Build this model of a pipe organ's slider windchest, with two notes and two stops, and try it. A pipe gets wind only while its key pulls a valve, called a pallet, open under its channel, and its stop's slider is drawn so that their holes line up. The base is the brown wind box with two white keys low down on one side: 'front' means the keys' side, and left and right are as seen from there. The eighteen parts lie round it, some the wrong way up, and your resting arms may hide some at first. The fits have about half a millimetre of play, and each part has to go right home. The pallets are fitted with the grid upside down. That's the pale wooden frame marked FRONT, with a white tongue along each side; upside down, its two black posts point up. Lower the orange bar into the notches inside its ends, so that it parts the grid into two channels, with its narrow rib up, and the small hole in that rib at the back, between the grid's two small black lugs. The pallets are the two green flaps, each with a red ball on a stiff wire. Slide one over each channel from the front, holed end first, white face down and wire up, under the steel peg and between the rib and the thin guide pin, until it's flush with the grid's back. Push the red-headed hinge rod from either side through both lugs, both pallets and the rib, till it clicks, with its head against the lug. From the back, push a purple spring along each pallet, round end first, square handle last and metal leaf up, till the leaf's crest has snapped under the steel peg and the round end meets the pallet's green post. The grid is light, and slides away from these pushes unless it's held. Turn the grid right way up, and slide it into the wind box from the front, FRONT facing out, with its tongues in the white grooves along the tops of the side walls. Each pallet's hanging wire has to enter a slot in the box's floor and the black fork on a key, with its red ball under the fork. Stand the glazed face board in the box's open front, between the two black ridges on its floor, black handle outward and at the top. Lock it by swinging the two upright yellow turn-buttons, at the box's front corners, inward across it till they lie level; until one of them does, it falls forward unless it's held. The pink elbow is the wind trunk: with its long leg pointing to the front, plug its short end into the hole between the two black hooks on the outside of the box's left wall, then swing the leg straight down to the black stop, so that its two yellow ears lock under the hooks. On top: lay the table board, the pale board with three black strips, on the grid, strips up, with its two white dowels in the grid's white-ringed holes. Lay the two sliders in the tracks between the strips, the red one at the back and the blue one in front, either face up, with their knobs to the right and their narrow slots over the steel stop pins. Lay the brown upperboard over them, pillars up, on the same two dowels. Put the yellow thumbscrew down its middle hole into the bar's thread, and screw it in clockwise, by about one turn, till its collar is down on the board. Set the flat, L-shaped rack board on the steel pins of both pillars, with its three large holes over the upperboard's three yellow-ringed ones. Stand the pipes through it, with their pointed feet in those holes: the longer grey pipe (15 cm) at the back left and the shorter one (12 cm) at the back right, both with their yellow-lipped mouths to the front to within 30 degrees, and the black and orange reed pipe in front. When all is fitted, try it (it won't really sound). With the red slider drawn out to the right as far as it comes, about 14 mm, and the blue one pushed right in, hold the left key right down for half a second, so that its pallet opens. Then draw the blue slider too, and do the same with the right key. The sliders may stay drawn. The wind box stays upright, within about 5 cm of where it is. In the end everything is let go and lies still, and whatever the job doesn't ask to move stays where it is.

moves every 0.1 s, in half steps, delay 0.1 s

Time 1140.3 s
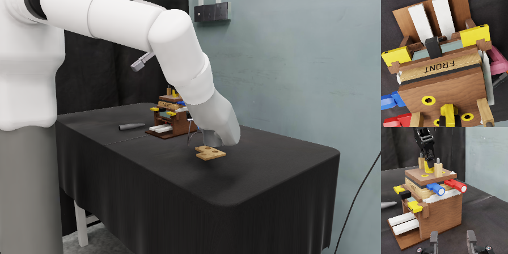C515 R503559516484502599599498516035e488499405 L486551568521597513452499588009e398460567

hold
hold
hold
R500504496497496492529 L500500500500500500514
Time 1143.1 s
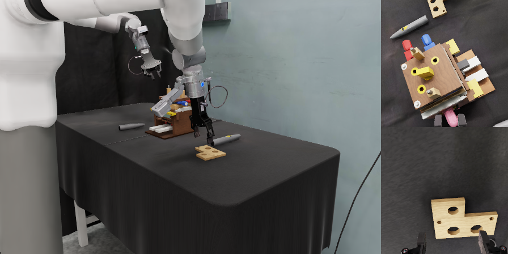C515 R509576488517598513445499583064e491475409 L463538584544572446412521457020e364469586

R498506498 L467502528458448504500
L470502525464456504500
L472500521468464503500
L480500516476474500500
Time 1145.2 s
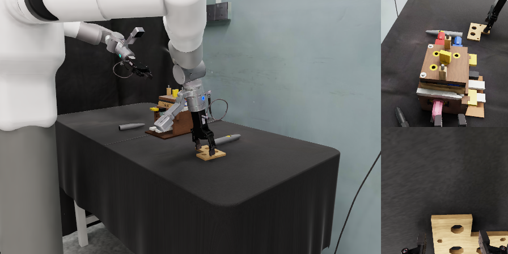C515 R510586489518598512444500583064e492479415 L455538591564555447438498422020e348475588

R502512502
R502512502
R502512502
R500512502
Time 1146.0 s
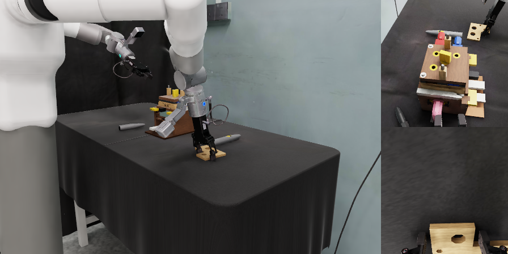C515 R511590490518598512444500583052e493481416 L455538591564555447438498422020e348475588

R500500500500500502460
R500500500502502500460
R500500502502502500460
R498502500500500500460
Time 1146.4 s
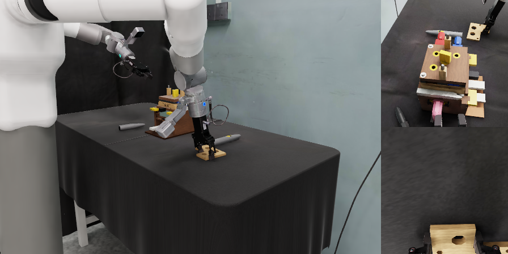C515 R511590490518598512444500583050e493481416 L455538591564555447438498422020e348475588

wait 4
R500482500
R500462502
R498422516
R495396529502498500490
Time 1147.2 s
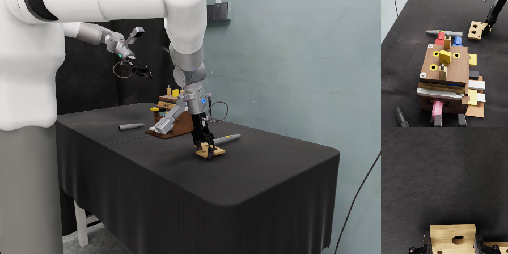C515 R510583490517598511444501583050e493478416 L455538591564555447438498422020e348475588

R489380551504496498490
R484380562504496498490
R474386579504494498490
R475392587502494498490
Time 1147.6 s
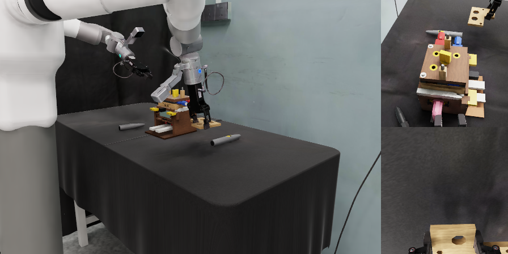C515 R506564499517598512443500582050e492471418 L455538591564555447438498422020e348475588

R470402596502494498490
R468410602502494498490
R463422608502492498490
R463428612502492498490
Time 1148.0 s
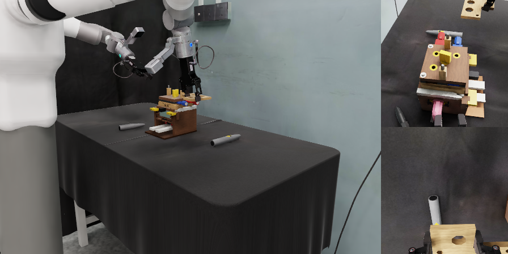C515 R498544520516598513439500579050e490462435 L455538591564555447438498422020e348475588

R460440615502494498490e461452607
R458446619502494498490e447452612
R462462619500494496490
R460478619502494496490
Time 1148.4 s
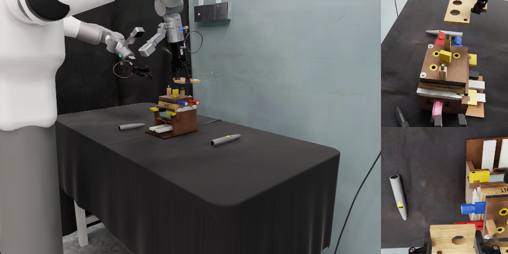C515 R491535540516598514436500577050e483456453 L455538591564555447438498422020e348475588

R462508596500494498490
R469528574500494500490e451518575
R484538540e468512545
R496534517
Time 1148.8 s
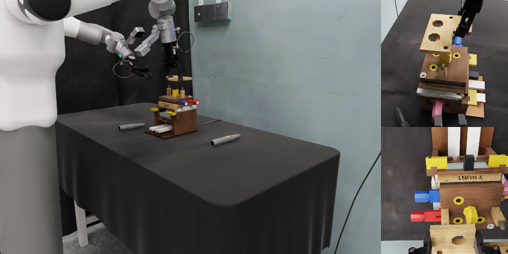C515 R484537558516598515433499574050e474459470 L455538591564555447438498422020e348475588

R502520504
R500506502
hold
hold
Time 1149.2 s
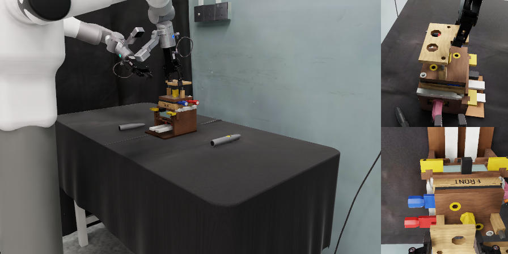C515 R484540559516598515433500574050e472460473 L455538591564555447438498422020e348475588

hold
R502502502
R502504502
R500508500
R500510500
R500510500
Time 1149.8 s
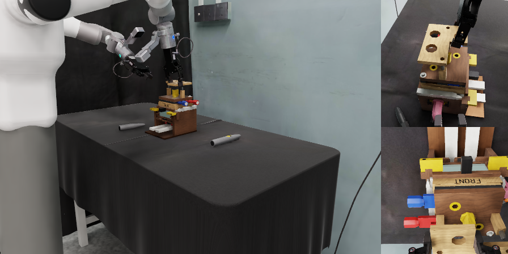C515 R484541560516598515433500574050e472460473 L455538591564555447438498422020e348475588

R500510500
R500510500
R500510500
R500510500
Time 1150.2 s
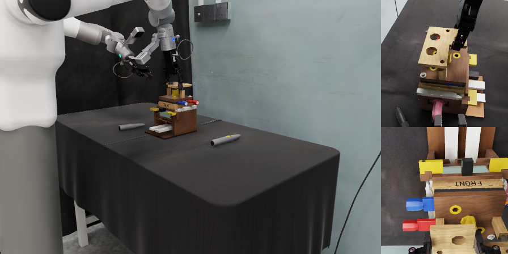C515 R484543560516598515433500574050e472461473 L455538591564555447438498422020e348475588

R500512500
R500514500
R500514500
R500508500
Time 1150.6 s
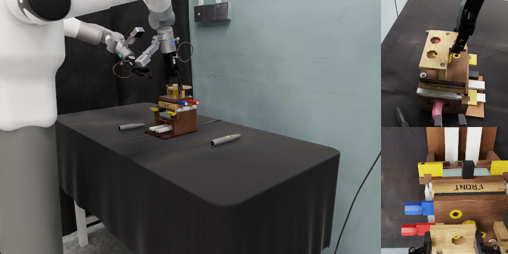C515 R484546560516598515433500574050e472462473 L455538591564555447438498422020e348475588

hold
hold
hold
R500500500500500500514 L494506497506508497517
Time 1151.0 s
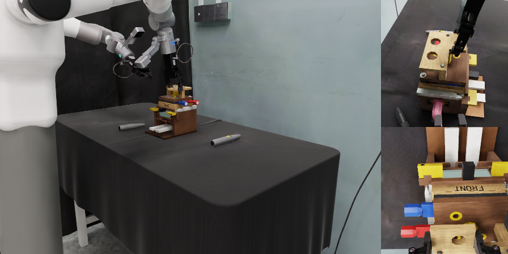C515 R484546560516598515433500574050e472463474 L455538591564555447438498422020e348475588

R500498500500500500510 L489514493510514497517
R500498500500500500508 L483526490519524494512
L478536486529536491500
L472542485535544488500
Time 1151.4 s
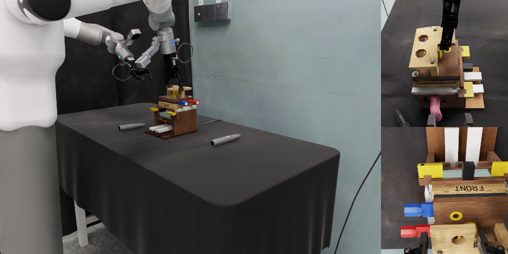C515 R484546560516598515433500574059e472463474 L452543589558559444425512435037e349475588

L470544485539550486500
R498480498 L468544483541552486500
R493462495 L470542483541552486500
R491436493502504502500 L468536481541552486500
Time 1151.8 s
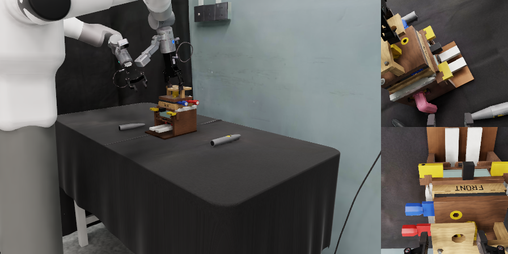C515 R483543559516598514433500574059e473461472 L445552586544571445410535474037e351474588

R491422489503506506500 L468534483541552486500
R503430486506524523500 L466532483539552486500
R514448482508540539500 L464532484539552486500
R536472476509550545500 L464532482539552484500
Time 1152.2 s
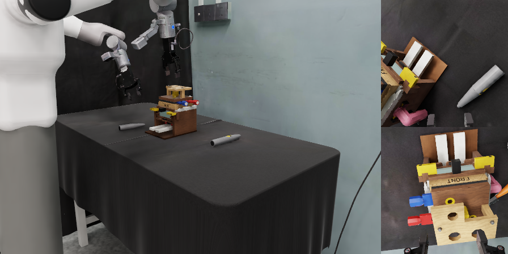C515 R482531557506599516443491581059e474457468 L439559584533582453412545516037e350473588

R538490476509552547500e529510465 L466530479539552484500
R542502474507552548500e528514463 L468534479539550486500
R549502473507550544500 L471538477537550486500
R547504471507550548500 L484542478529540487500e478526498
